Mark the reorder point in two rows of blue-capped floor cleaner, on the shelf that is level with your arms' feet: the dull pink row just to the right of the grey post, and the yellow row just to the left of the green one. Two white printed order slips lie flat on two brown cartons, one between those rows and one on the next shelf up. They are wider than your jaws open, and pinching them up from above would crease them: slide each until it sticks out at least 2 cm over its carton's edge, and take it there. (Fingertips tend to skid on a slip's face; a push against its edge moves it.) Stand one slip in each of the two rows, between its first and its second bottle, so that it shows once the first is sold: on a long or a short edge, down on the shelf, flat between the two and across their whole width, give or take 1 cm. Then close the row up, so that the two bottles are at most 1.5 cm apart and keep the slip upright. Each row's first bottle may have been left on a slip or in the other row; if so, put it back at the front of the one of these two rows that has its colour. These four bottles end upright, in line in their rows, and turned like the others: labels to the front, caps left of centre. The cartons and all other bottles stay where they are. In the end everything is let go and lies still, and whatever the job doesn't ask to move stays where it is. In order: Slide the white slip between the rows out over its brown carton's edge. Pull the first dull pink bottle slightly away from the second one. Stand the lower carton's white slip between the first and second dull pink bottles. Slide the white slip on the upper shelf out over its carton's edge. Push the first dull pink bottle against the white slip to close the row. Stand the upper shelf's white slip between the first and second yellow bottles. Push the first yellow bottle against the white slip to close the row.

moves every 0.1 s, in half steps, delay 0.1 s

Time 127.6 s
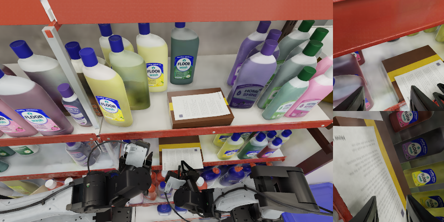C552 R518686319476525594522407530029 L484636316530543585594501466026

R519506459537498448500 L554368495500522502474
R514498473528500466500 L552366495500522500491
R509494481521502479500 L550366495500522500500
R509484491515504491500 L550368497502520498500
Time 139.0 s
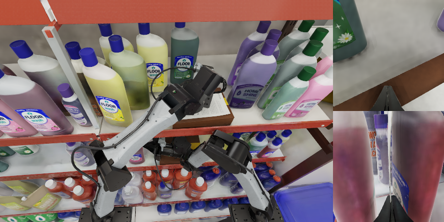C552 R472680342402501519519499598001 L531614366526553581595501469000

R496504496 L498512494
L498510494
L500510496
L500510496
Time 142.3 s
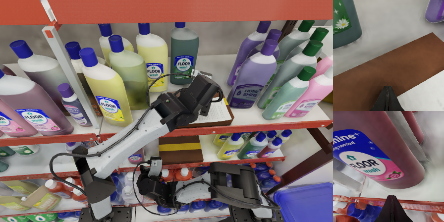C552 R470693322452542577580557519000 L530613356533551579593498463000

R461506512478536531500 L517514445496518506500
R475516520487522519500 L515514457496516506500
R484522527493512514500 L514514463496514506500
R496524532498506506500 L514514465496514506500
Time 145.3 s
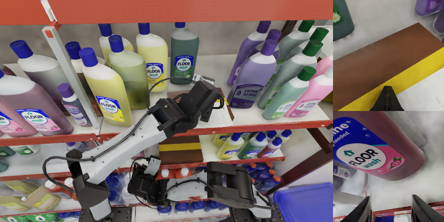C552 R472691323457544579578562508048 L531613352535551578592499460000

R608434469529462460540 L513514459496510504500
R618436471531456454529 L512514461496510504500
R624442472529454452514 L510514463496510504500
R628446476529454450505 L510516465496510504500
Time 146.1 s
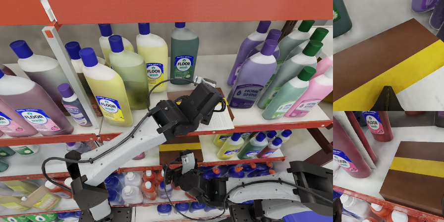C552 R514671320452543576587517546097 L531613349535554577591501458000

R633456488514492473500 L495438512514498499500
R633454490513500479500 L491426511522498501500
R635454494513514487500 L480418501533498514500
R638452499512526493500 L473412490544498527500
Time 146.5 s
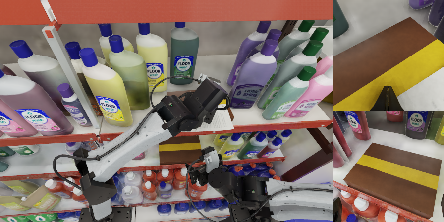C552 R537662319458545579588500547097 L532612351533554577590507457000

R638450503512538501500 L470418472553500543500
R634436506511546511500 L475424452559504556500
R626418506515552521500 L472432440560504564500
R624412504516554529500 L462430435560504568500
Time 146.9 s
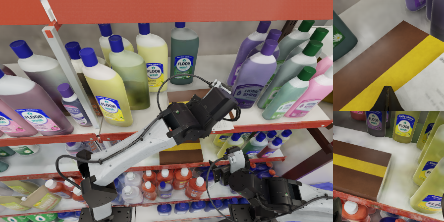C552 R561656319479545587595490528097 L535611345525546585580540455000

R618418503514552527500 L454422435562504566500
R612420501514548529500 L450418435562504564500
R606426501513544523500 L448424435560502568500
R604434503511540517500 L450432433556498572500
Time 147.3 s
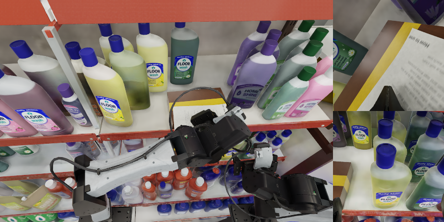C552 R581645319502542591599489503097 L536609335521529593555575464000

R590442504509532515500 L450444435552496571530
R578452503504522504500 L450452437550494569530
R558466500500510498500 L450460441542490565517
R542478499496498494500 L447468445538486565500
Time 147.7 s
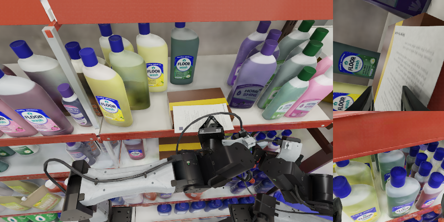C552 R597635321521536591597501477097 L536609326519513597524596483029

R530488496496492494500 L453472453531486552500
R518494497494488494500 L452480459525486548500
R506500500492484494500 L454478467516488533500
R502500502496484498500 L458478473511490521500
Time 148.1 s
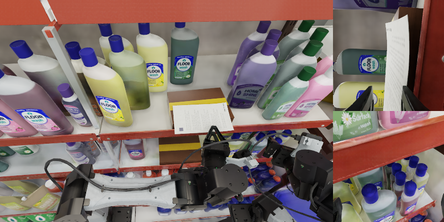C552 R607631321533535588594500465097 L537613320516503599501600497029

R506494502500486500500 L459468481506492504500
R506488504502488500500 L461462486504494498500
R514484505502494500500 L461460488502494494500
R524478507504500502500 L463458488501494490500
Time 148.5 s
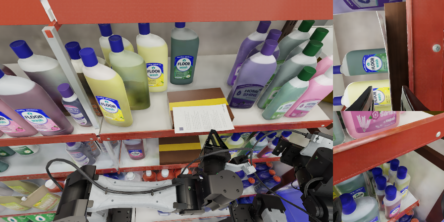C552 R616629320543534583589499454097 L536614319515501599493600500029

R526478504504504502500 L463456488501494486500
R516484503504502502500 L463452488501494482500
R496488506504494502500 L467454490501496482500
R486490505506490500500 L476472497501496490500
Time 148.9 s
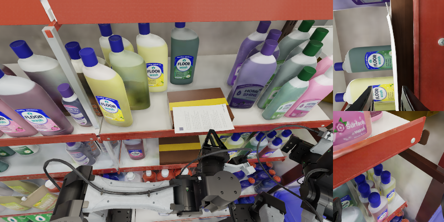C552 R623627319551535578584499445097 L533609318513500599498600500029

R484490505506490500500 L492492498
R484492505506490500500
R482492505506490500500 L504504498
R484494503506490502500 L504504500
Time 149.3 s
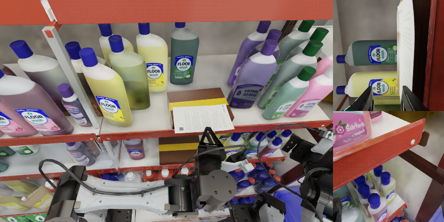C552 R623627319551535579584499446097 L531608317512500599500600500029

R486494501504492500500 L504504500
R488494501504494500500 L504504500
R492494500 L504504500
R496496500 L504506500
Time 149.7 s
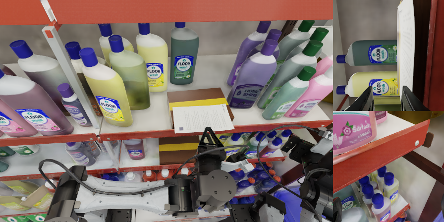C552 R622626320548534581586500449097 L531608317512500599500600500029

R496498500 L504504500
L504504500
L504504500
L504504500
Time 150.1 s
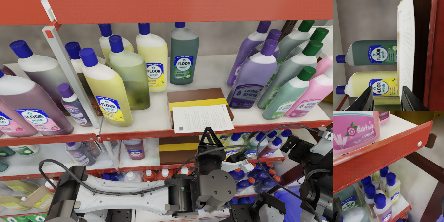C552 R621626320547533582586500450097 L531608317512500599500600500029

L502504500
L502504500
L502504500
L502504500
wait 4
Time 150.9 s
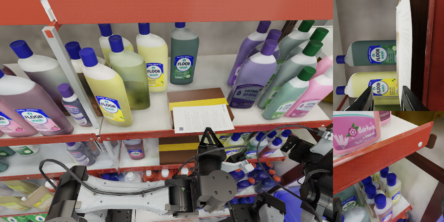C552 R621626320547533582587500450097 L531608317512500599500600500029

L498510500
L494520500500498498500
L490530501500496500500
L488534503
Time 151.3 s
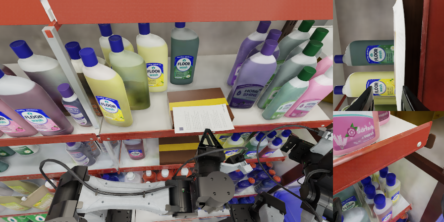C552 R621626320548533581586500449097 L531611317512500599501600500029

L489524513500490502500
L488512525500486502500
L490500535500482500500
L485492545500480498500
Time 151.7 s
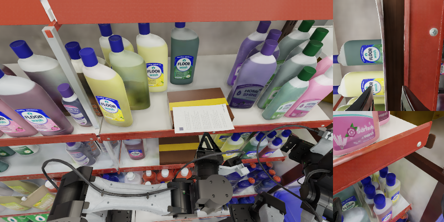C552 R621626320548533581586500449097 L531616319509500600497600500029

L485482545500480496500
L488472537500484492500
L490470525501488490500
L491474517500490492500
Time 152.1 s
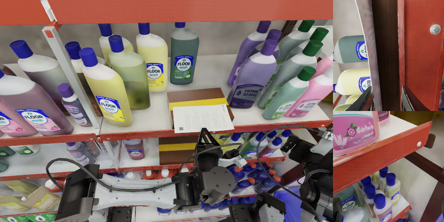C552 R621626320548533581586500449097 L530617323502500600496600500029

L491476513500492492500
L491476513500494492500
L491476513500494492500
L491476513500494492500
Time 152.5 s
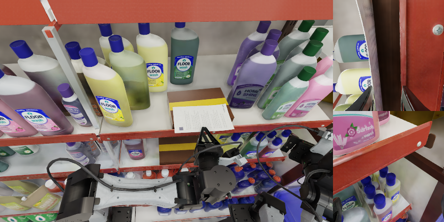C552 R621626320548533581586500449097 L530617324502500600496600500029

L491480509500494492500
L494490506500496496500
L496496502
hold
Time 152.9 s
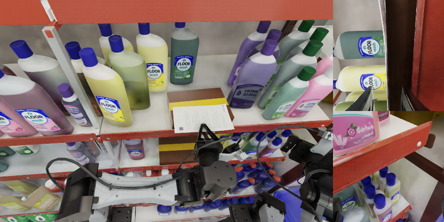C552 R621626320548533581586500449097 L529614325499500600499600500029

hold
hold
L500494500
L500492500
L500494500500500498470
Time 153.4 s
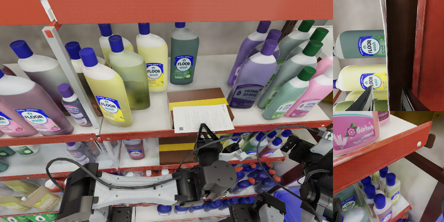C552 R621626320548533581586500449097 L529614325499500600499600500029

L500496500500500500470
L500498500500500500492
hold
hold
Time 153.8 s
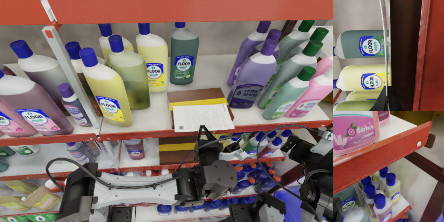C552 R621626320548533581586500449097 L529613325499500600499600500000

hold
L500488498
L500474496500502502499
L503460488500508502499
L505450482500514498499
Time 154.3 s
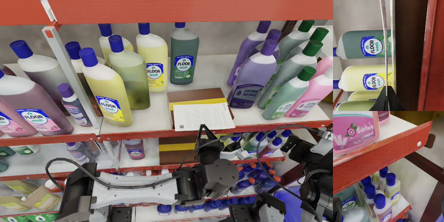C552 R621626320548533581586500449097 L530611325499500600497600500001

L506448462498534494499
L505444444497552488499
L501440416495574480499
L498450400495586480499
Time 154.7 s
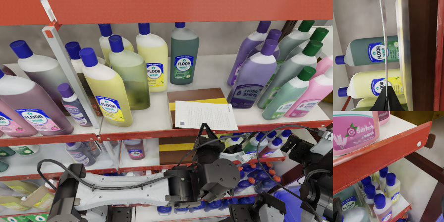C552 R621626320548533581586500449097 L529603320516501599498600499001

L496472400495586486499
L502488404497582490499
L507504414489572483499
L507514422483564479499
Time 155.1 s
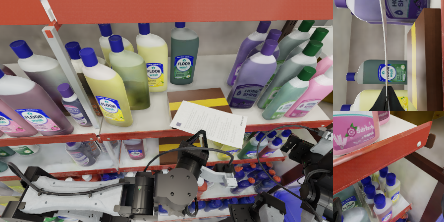C552 R621626320548533581586500449097 L524596307551501586506600496001

L506530432470554466499
L504540440459548455499
L501556448445542446499
L501564454438538440499
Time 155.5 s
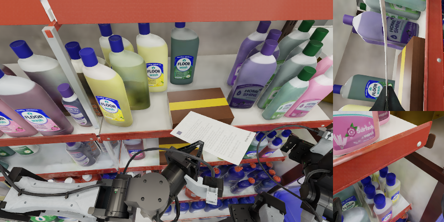C552 R621626320548533581586500449097 L522599301568501573524594476001

L501572460434534438499
L498576466434530436499
L496590476436524440499
L493604484438518442499
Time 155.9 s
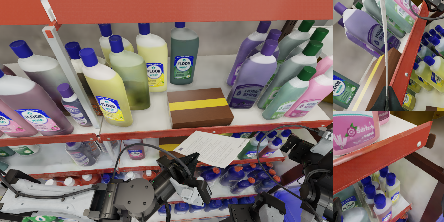C552 R621626320548533581586500449097 L521609297576497564548569445001

L494622498443508448499
L493634510447502457499
L493646516450498463499
L495656520452494465499
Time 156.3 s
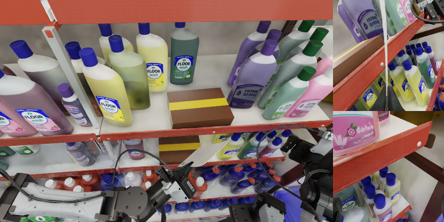C552 R621626320548533581586500449097 L520626299576492565563534430001

L497662520456494471499
L495666520457494477499
L498650526463496486499
L504634530470498492499
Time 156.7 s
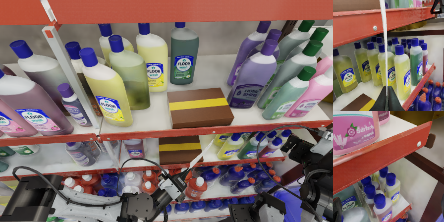C552 R621626320548533581586500449097 L521648302572494569570507429001

L513606543478500499499
L523592548486504505499
L538564559492510507499
L556538564498516506499
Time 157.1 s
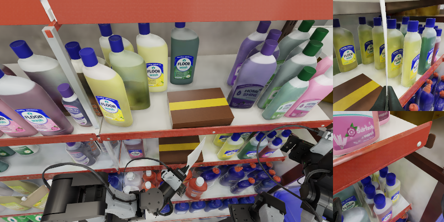C552 R621626320548533581586500449097 L523664314567502574574501433001

L574512561500528502499
L583506553502542500499
L580506541502556502499
L576510531502566504499
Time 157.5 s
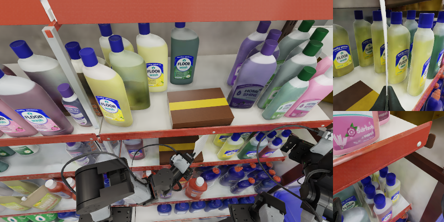C552 R621626320548533581586500449097 L533665329573501568568499427001

L565508518502564502499
L555506511502560502499
L538506504502542502499
L524504505504528502499
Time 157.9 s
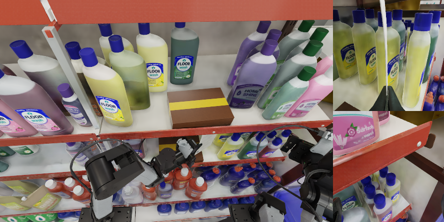C552 R621626320548533581586500449097 L540666338586502551551499414001

L516506493504518502499
L511508489502512504499
L507510486502510504499
L505506488502508502499
